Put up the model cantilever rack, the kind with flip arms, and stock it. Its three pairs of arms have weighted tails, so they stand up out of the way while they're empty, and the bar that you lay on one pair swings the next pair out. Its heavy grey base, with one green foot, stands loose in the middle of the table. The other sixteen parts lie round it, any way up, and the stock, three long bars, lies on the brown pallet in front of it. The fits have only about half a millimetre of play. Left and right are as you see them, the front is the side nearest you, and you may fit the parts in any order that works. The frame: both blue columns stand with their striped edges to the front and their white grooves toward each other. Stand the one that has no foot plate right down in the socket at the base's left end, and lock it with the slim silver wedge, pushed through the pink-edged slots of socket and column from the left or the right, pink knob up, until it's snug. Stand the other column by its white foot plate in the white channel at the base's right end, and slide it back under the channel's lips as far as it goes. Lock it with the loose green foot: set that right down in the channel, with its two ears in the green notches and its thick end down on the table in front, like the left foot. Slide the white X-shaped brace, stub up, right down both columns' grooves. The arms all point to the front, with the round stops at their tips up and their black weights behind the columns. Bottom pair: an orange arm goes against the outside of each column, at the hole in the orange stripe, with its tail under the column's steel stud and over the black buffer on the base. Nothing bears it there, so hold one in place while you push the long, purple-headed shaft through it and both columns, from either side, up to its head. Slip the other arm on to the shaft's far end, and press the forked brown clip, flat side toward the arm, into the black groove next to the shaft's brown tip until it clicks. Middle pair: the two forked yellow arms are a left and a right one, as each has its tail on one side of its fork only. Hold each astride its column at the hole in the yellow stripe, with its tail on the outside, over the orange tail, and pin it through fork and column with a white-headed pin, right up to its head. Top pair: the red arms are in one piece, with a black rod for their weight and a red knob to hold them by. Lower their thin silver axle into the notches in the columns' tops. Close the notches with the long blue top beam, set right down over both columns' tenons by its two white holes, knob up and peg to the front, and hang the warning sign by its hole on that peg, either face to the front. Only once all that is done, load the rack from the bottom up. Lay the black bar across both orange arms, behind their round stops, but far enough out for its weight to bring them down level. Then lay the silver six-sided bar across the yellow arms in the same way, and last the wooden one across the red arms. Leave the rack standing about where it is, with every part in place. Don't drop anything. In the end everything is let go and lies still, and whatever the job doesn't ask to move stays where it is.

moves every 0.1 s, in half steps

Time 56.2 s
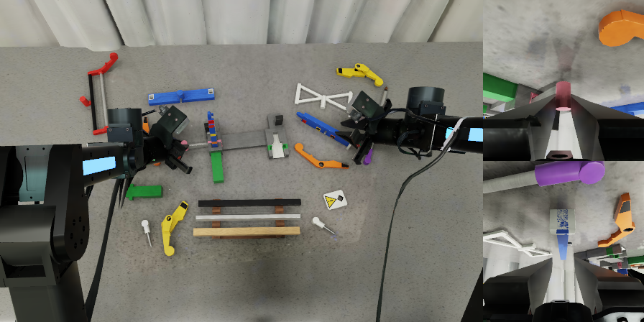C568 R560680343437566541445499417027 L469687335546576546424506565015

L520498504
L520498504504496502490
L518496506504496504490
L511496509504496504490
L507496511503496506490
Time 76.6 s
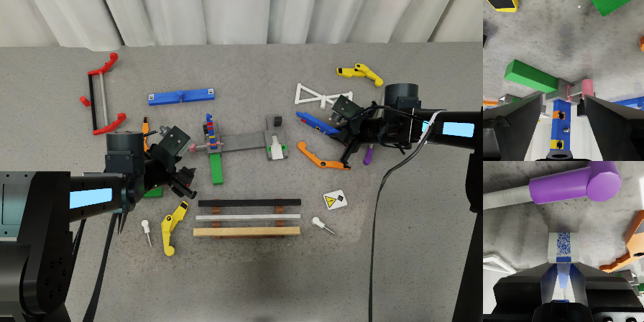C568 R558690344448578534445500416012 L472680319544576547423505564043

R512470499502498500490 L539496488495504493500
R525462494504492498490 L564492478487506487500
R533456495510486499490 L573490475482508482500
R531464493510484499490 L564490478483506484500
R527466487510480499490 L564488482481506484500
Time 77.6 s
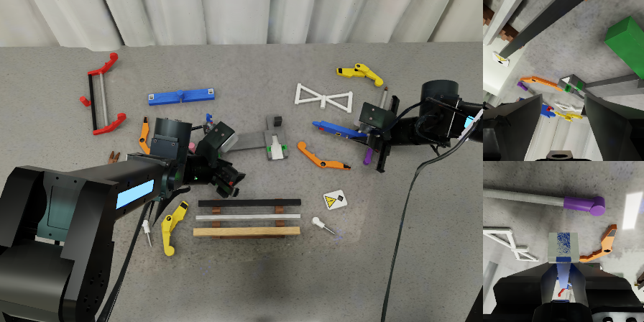C568 R567680337442576529468512406012 L500673313566571525436536568043

R510472475514472499490 L558494480476508482500
R509470469516468498490 L566492480472510479500
R506472477512476499490 L554494481477508484500
R503472474514474499490 L552494481475510484500
R499470468516468498490 L560490484472510479500
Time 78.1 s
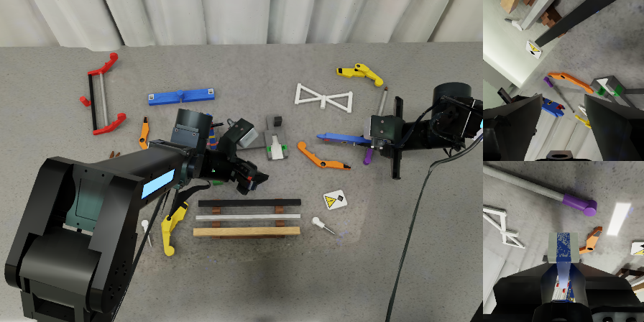C568 R569675331437574524490523403012 L515669310579561508449557565043

R496466459520462498490 L572486481468514475500
R492466457520462498490 L572484479467514473500
R484468456520460500490 L564486482466514475500
R480470458518462500490 L558486486468514475500
R485476470512474499490 L537494488477508484500
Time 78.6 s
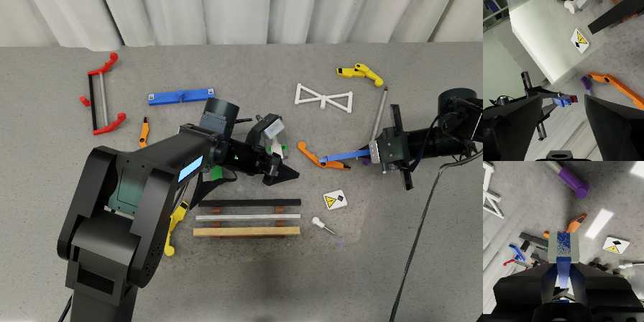C568 R567670322433573516518537409012 L530665308589543488470578555043

R480478474510478499490 L529496491479508488500
R478480474510480499490 L528496497481508488500
R479480472510480499490 L527496493481508486500
R486482481506486501490 L519502492485506490500
R487484487504490500490 L515504495488504495500
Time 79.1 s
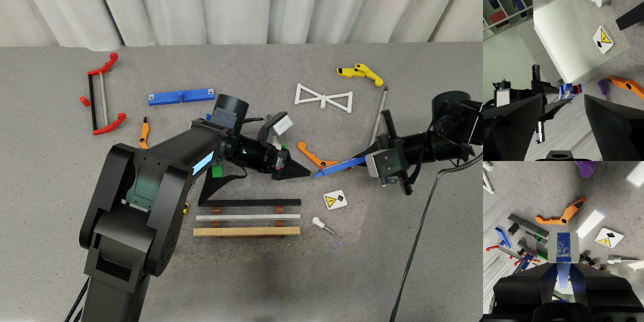C568 R563668317432572512531543415012 L535662308592532480480586548043

R487486487504492500490 L510504497490504497500
R485488488504492500490 L511506495490504497500
R487488491504494500490 L509506495492504497500
R487488491504494500490 L509508495492502497500
R487486491504494500490 L510506497492502495500
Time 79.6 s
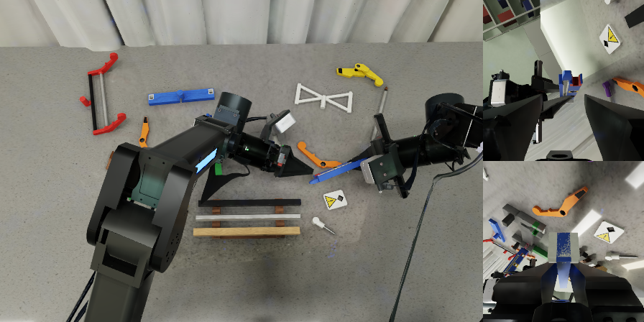C568 R559667315432572509536544418012 L536662308593529477484588544043

R490488495 L510508497492502497500
R496488498 L506508497
R500490498 L504506496
R502490498 L503508494
R502490500 L503510494
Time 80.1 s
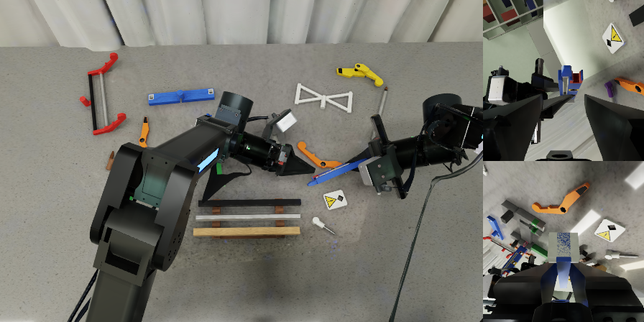C568 R558667314432572509537545419012 L537662309593527476485589543043

R500490500 L503508494
R500492498 L502506496
R500496496
hold
hold
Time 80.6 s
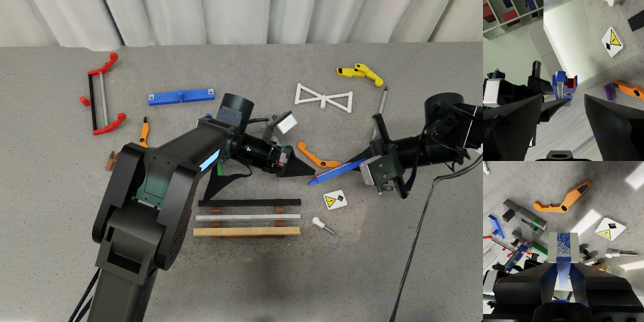C568 R558666314431572509537545419012 L537663308593527475485590542043

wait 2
L512508497502502500500
L523512494
L523510494
L518508498
L514510501
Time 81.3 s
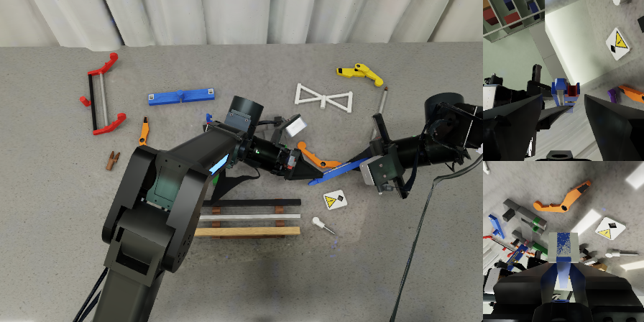C568 R558666314431572509537545419012 L542664307593526474487590542043

L514512499
L510508499
L510508501
L510508501
L512510499
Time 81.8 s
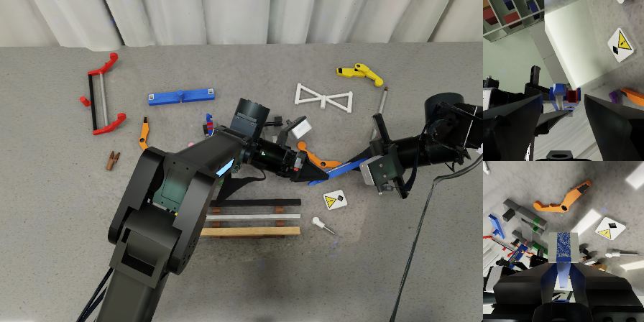C568 R558666314431572509537545419012 L545665306593526474486590542043

L512510499
L508508503502498502460
L502508504502498502460
L500504504502498500472
L500504504502500500474
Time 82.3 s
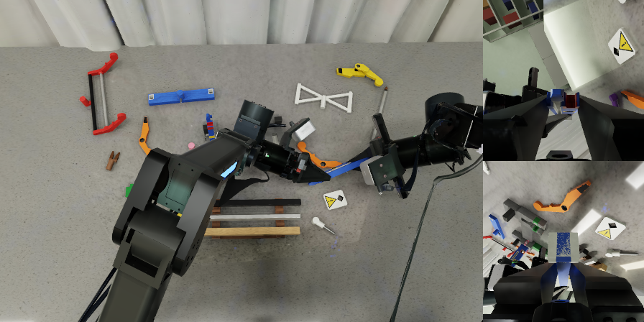C568 R558666314431572509537545419012 L546665306593527474486590542028

L498504504502500500473
L498502502502500502473
hold
L498504502
L498502502
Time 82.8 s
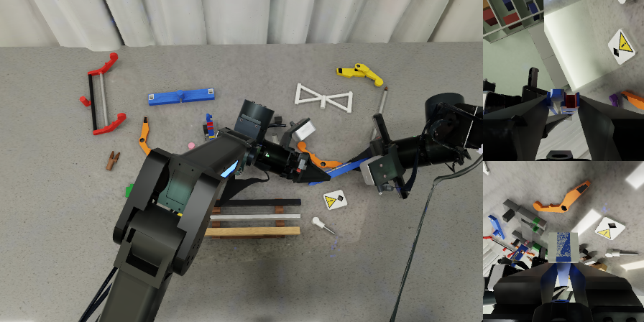C568 R559666314431572509536545419012 L546665306593527473486590542028

L498502502
hold
hold
hold
hold
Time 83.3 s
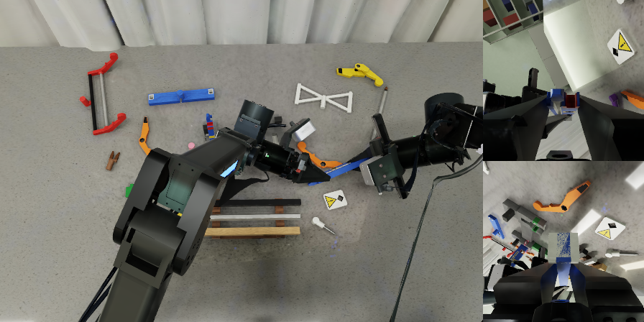C568 R558666314431572509537545419012 L546666306593527473486589543028

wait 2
R500500500500500500515
R500500500500500500515
R500500500500500500511
R502504498 L504490496499502494490
R502504498 L504490496499502494490
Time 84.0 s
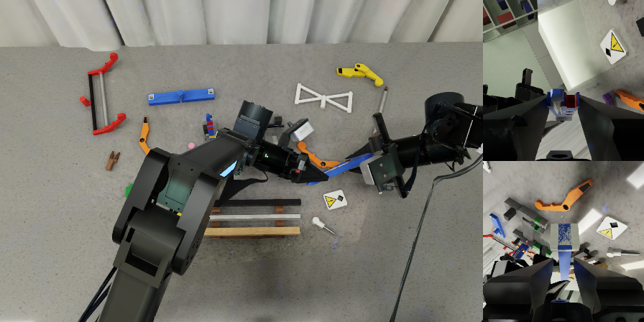C568 R558666314431572510537546419025 L546667306592529475483589543028

R502504498 L504490496
L502494496
R512494499 L496492496494498499490
R522484498 L490490495488494501490
R524478496 L486486499482486504490
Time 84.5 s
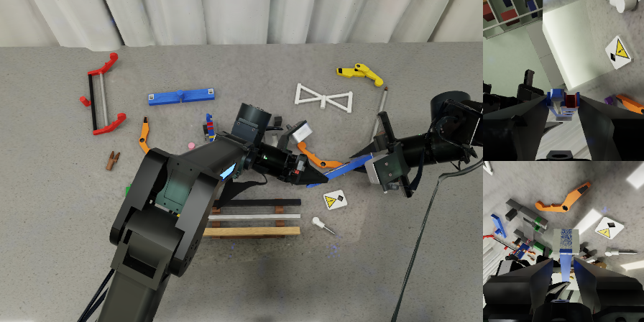C568 R561664314431572510536546419025 L545666305593527475483591537028

R518476496 L482484504475480508490
R494480497498500498511 L483486508471474509490
R472482499498500498511 L483488510469472511490
R474490501498500500506 L485488515469470511490
R490496503 L484488517469470511490
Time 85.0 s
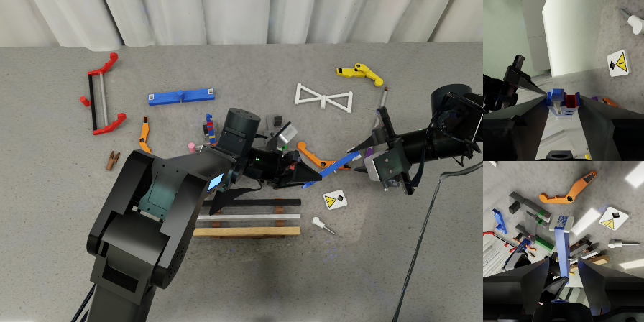C568 R558660314431572509537545419035 L541663304595529486472596509028

L484488517469470511490
L482490516467470511490
L484490517467470511490
L484490517469470513490
L484490517469470513490
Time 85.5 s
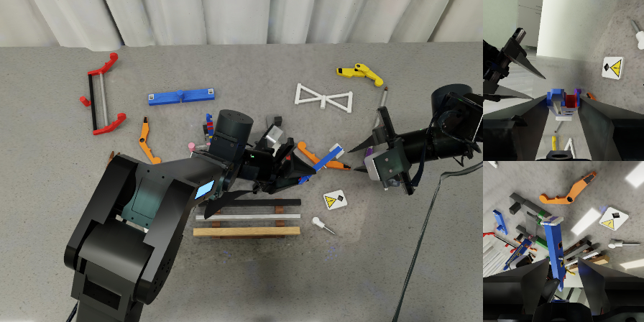C568 R558660314431572509537545419035 L537661306594535497465591478028

L484492519467470513490
L482496518465470513490
L482496516465470513490
L482496516467468513490
L482496516467468513490
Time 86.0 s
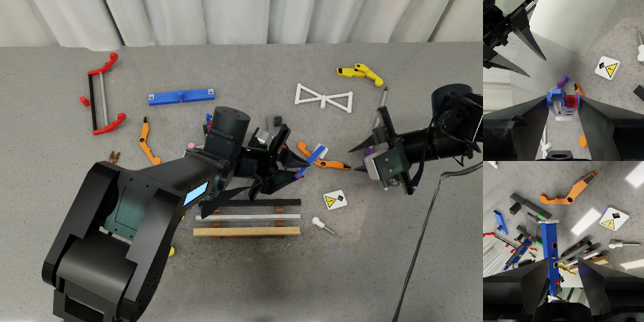C568 R558660314431572509537545419035 L535659308590542505465580450028

L484496519465468513490
L484496519465470513490
L484498519465470513490
L482496520467470513490
L482496520467468513490
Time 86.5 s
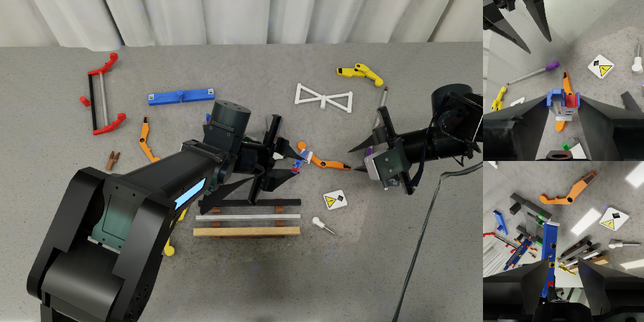C568 R558660314431572509537545419035 L532658311584553510473557422028

L482496522467468513490
L484496523467470513490
L484498523465470513490
L484500521464468515490
L484502521464468515490
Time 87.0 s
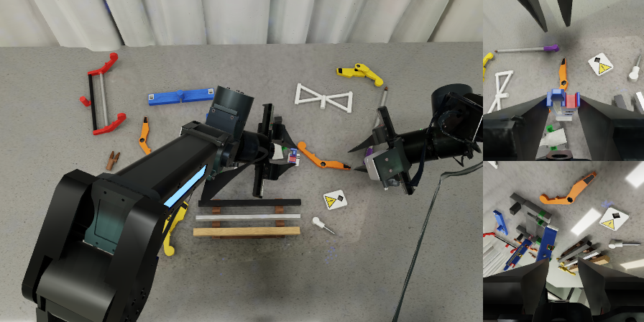C568 R558660314431572509537545419035 L530656315577563512488533406028

L484506521464468515490
L484510521462470514490
L484518521464472515490
L482518518469474513490
L485516515475478512490
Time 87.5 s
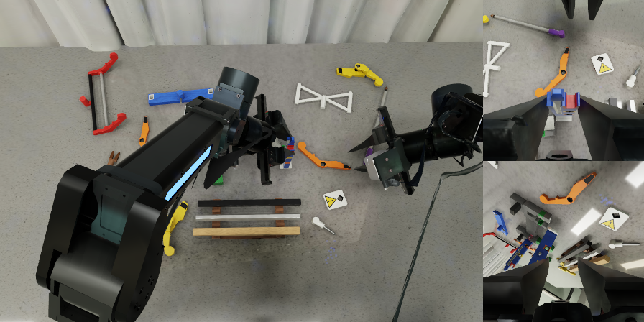C568 R558660314431572509537545419035 L528656319570570510504509401028

L487518513481484510490
L491520513485488509490
L490522515487488509490
L489518513489488507490
L489516507493492507490
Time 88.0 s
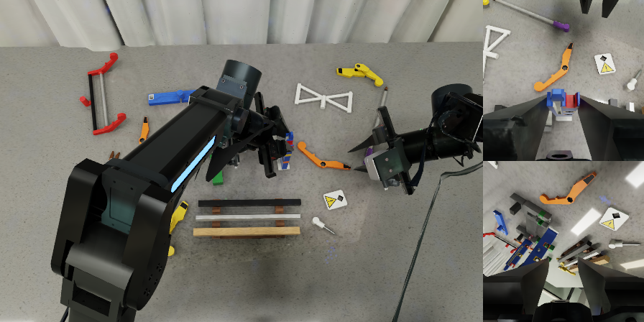C568 R558660314431572509537545419035 L528657322568573508511501401028

L489512505495494506490
L492512503497496506490
L492512503497496506490
L492512503497496506490
L492508501
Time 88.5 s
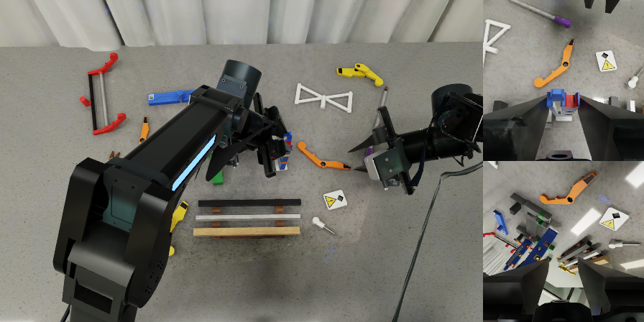C568 R558660314431572509537545419035 L527658322566574508512500401028

L496504502
hold
hold
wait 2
L499506506
L501514510500500498490
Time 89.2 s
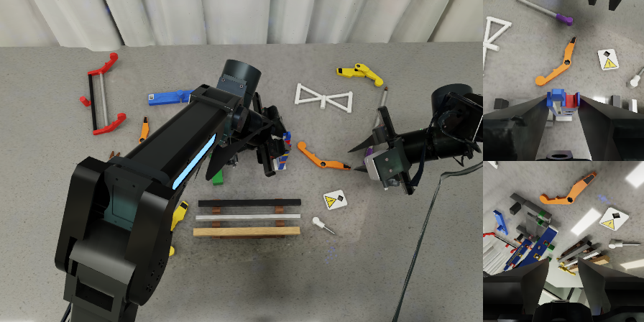C568 R558660314431572509537545419035 L527659323566575508513499401028

L499514514
L498506516
L500498516
L501498514
L501502512
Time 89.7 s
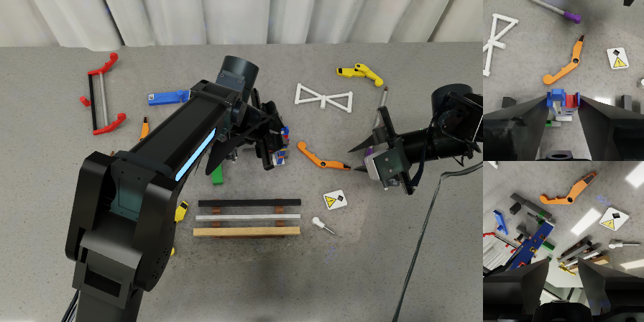C568 R558660314431572509537545419035 L526661327566575509514500401028

L499502512
L499502512
L499500512
L499500510
L499500510
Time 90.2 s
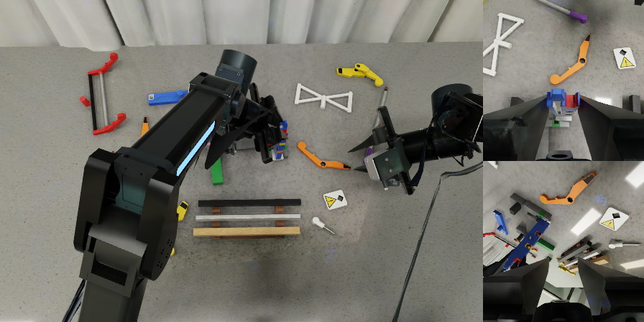C568 R558660314431572509537545419035 L526662330566575509514499401028

L499502510
L499502510
L499504506
L500506502
L498504500
